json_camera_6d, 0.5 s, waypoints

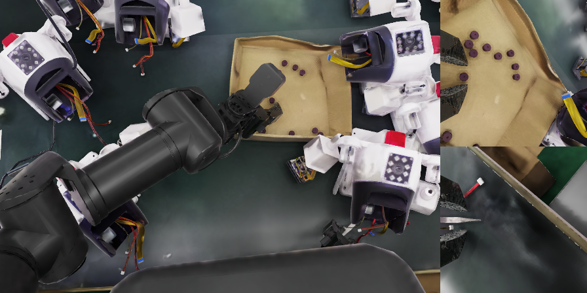R 264 188 947, 29 -13 95, -70 -70 13, 28. L 110 -103 993, 45 -28 85, 69 71 -13, 28. Camera 979, 0 -18 -98
{"right": {"position": [0.264, 0.188, 0.947], "rotation": [-0.647, 0.703, 0.295, -0.703, -0.700, 0.126], "gripper": 0.028}, "left": {"position": [0.110, -0.103, 0.993], "rotation": [0.569, -0.644, -0.511, 0.690, 0.712, -0.129], "gripper": 0.028}}

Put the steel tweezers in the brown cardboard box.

{"right": {"position": [0.264, 0.188, 0.948], "rotation": [-0.649, 0.701, 0.294, -0.702, -0.702, 0.124], "gripper": 0.027}, "left": {"position": [0.112, -0.103, 0.991], "rotation": [0.569, -0.643, -0.513, 0.688, 0.713, -0.132], "gripper": 0.028}}
